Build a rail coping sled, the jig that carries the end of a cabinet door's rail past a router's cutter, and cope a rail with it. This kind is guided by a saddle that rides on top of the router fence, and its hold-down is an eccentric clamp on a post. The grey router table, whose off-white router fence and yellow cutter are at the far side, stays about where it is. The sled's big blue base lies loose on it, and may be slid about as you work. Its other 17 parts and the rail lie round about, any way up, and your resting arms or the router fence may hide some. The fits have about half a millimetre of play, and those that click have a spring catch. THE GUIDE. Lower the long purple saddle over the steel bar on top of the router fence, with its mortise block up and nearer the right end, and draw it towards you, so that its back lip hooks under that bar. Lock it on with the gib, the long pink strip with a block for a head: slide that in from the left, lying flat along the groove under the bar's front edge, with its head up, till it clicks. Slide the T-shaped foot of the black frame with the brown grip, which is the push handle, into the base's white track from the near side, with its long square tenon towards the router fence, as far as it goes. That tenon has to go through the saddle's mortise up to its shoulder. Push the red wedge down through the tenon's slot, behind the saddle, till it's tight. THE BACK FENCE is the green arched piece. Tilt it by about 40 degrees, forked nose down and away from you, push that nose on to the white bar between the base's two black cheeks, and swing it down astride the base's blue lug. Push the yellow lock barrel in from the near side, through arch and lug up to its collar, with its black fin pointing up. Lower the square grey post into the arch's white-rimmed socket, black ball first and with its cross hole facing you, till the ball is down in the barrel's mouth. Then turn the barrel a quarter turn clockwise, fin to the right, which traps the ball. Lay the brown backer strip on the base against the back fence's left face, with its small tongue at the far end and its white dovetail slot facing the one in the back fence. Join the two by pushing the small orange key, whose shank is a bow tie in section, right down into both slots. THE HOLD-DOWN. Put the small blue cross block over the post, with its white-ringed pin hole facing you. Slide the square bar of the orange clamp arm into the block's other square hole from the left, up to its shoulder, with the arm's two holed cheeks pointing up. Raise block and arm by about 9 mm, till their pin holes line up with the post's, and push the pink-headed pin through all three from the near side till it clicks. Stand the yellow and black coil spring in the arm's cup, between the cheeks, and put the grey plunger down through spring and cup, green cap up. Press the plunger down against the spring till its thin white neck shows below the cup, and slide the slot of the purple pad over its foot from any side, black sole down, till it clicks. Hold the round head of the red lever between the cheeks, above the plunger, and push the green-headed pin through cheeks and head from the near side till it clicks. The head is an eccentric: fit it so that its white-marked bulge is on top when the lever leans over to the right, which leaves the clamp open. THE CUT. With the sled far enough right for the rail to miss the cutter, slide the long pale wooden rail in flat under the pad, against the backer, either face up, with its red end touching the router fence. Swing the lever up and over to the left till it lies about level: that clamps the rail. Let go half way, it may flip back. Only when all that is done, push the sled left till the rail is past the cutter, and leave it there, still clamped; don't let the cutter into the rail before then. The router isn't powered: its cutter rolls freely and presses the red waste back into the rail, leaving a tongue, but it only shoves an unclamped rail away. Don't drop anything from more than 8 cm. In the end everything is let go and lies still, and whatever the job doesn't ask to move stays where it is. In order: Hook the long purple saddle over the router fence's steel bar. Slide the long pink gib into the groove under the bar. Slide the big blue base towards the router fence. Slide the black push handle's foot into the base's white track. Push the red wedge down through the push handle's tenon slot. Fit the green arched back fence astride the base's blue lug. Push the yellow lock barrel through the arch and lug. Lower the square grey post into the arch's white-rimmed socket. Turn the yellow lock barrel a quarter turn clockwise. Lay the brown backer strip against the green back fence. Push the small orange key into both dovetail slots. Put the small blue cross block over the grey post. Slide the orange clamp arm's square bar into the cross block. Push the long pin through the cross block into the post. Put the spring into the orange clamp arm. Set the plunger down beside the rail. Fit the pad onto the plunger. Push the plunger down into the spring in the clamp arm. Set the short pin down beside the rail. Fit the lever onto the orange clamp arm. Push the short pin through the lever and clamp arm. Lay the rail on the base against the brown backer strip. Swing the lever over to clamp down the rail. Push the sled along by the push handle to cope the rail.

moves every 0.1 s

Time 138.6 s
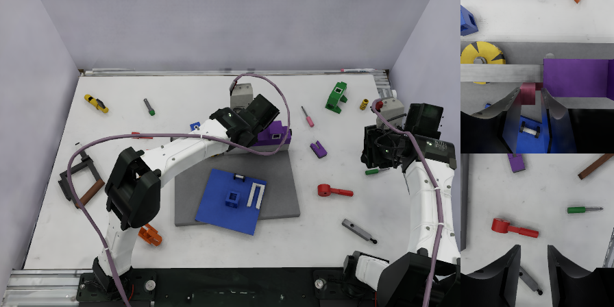C558 R589692364487577563598501520030 L506705390494570571600500508022

L518493503502502493500
L519493502501502493500
L520493503501502492500
L522492503502502491500
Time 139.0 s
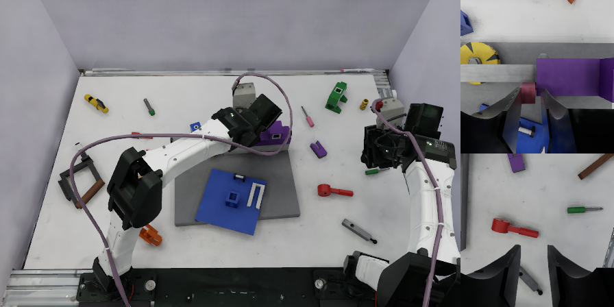C558 R589692364487577563598501520030 L508705390496570571600499507022

L521492502501503491500
L521492502502503491500
L524491502502503490500
L527490502502503489500
L529490502502504488500
L532489502502504487500
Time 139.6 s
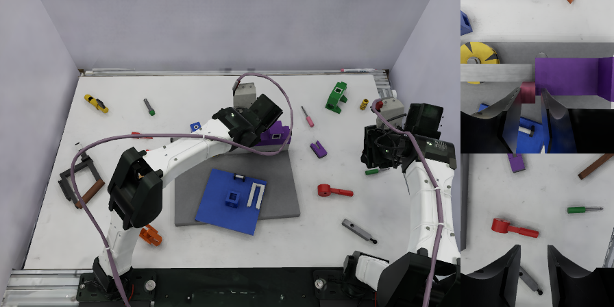C558 R589692364487577563598501520030 L508705390496570571600499507022

L534488502502504486500
L536487502503504486500
L538486502503505485500
L541485502503505483500
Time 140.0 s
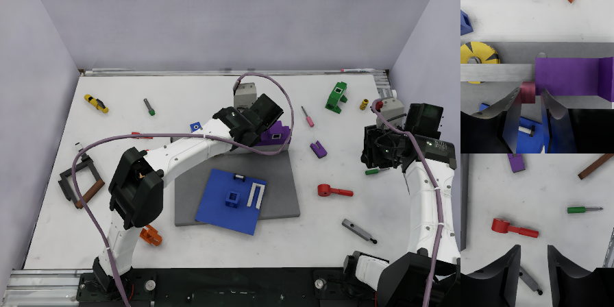C558 R589692364487577563598501520030 L508705390495570571600500507022

L543485502504505482500
L546484502504506481500
L548483501504506480500
L550482501504506480500
L553481501504507479500
L556481501504507478500
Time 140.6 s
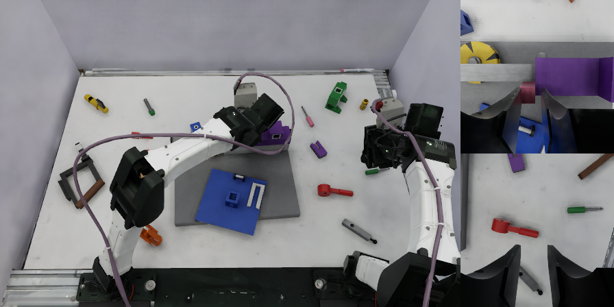C558 R589692364487577563598501520030 L508705390495570571600500507022

L557480501505508477500
L560479501505508475500
L563478501505508474500
L565478500505509474500
